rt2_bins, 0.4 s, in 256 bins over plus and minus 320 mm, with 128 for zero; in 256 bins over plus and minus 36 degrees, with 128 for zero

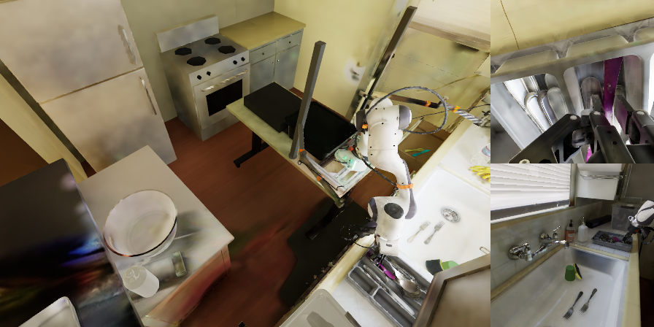R 434 -530 212, 33 -9 -94, 22 98 -1, 20. Camera 283 -1214 1348, -49 39 -78, 63 78 0

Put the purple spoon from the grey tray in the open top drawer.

0 128 128 128 128 128 128 197
